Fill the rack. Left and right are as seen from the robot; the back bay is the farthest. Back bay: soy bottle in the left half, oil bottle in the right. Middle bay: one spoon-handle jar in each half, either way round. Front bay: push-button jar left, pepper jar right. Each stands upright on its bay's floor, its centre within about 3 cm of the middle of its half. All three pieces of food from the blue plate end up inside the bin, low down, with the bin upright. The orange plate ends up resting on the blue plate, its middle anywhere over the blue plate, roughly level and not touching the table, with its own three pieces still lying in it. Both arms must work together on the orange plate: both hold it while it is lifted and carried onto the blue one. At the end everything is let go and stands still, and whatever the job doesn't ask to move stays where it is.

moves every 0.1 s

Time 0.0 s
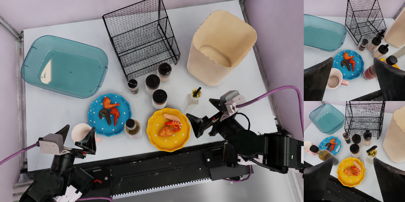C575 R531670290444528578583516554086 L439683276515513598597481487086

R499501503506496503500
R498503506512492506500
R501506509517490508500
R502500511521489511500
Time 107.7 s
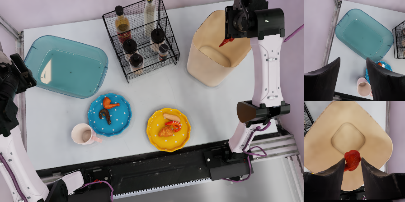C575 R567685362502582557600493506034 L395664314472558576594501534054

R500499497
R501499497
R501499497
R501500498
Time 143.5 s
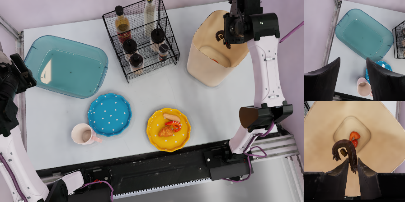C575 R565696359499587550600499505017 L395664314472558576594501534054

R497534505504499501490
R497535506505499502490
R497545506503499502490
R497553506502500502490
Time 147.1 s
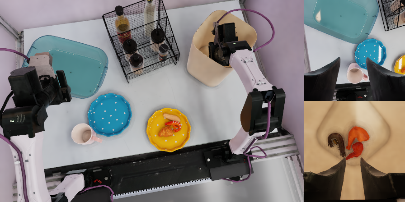C575 R564740355497592538600500507030 L419686309497573568600496508054

R505424491502501498500 L573557489488521487489
R506426487501502497500 L573559489487520486489
R507434487499502497500 L573558488487519485485
R508442489497502497500 L574557488487518484492
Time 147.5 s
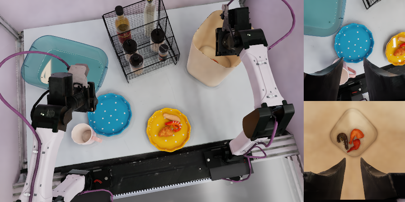C575 R564710357496588548600501506030 L443707304522582552597484484039

R507450490497499496500 L574558488486517483495
R504456492497496496500 L575559487485517482500
R500467490498487493500 L575558486485517482500
R497473488499479491500 L575556484485516481500
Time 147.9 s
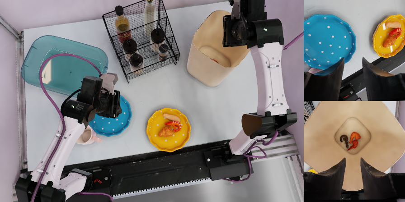C575 R565689356495583555599498512030 L464726299541585532590468471036

R492482475498468487500 L571553483485515482500
R487485466498460484500 L567550482485514483500
R480485454501456481500 L555541484487511485500
R478480445505456481500 L546533486489509488500
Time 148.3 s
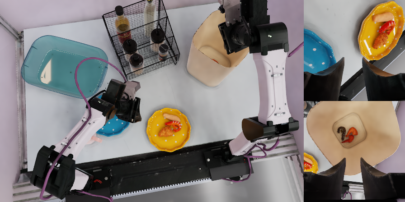C575 R562682347488583554588484544030 L482742294555583513581453464036

R479488444508460481500 L527521490492505492500
R481499449509465482500 L514512492494503497500
R483517458507470483500 L505506493495501498500
R482527467506473484500 L503503492496501499500
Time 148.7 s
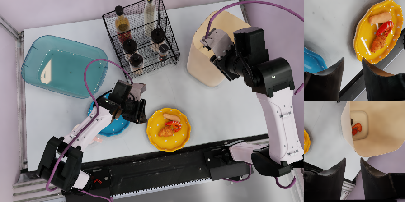C575 R555680326479581555563468571030 L486746294557581510578449463036

R483534473506475485500 L502503493496501499500
R483537474506476485500 L502503492496501499500
R483540472507476486506 L502503493496501499500
R483541471507476486506 L502503493496501499500
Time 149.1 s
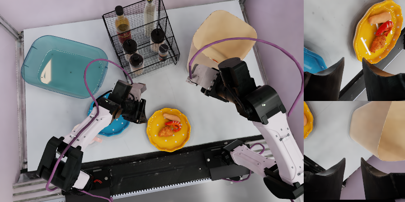C575 R550691311474582552536458583033 L486746294558581509578449463036

R482546469508475487500 L502503493496501499500
R482548469508475487500 L501503494496500499500
R482552468507477488500 L500501495
R482551468507479489500 L500501496
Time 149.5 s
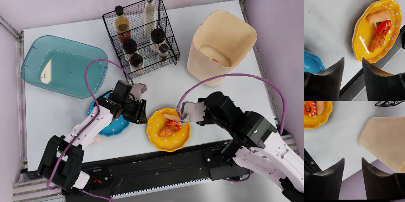C575 R546706297468582547504451587036 L487746293559580507577447464036

R483550470507481490500 L499501496
R484549471506482490500 L498502497
R485547473506484492500 L498502497
R485545474507485493500 L498502497
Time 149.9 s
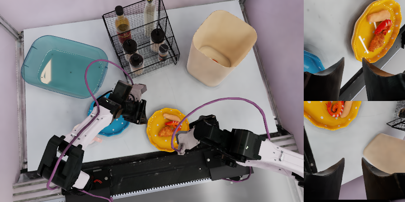C575 R541720284462583541475448582036 L487746292559581507577447465036

R486546473507485493500 L499501498
R486547473507484493500
R486547472508484493500
R486546471508484494500
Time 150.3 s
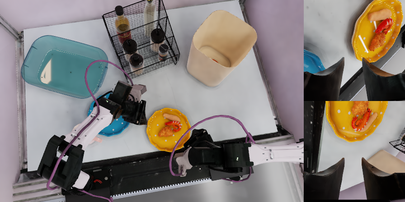C575 R537734272459584535451448570036 L487747292559581506577447465036

R488543473508485495500
R491539476508486496500
R496527486507491497500
R500516493505495497500
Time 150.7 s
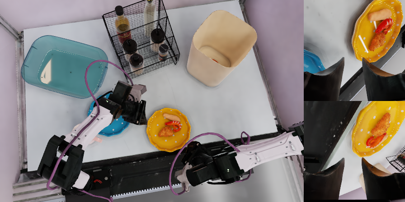C575 R535745263458586530434449555036 L487747292559581506577447465036

R501508501504500498500
R502506504504502498500
R503506505504503498500
R503506505504503498500
R503506505504503498500
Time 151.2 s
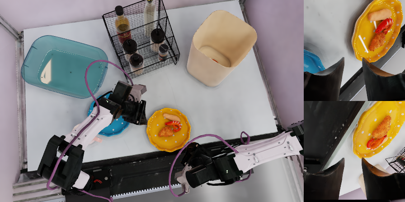C575 R535745263458586530434449555036 L487747292559581506577447465036

R503506505504502498500
R503505505504502498500
R503504504503502499500
R502502503
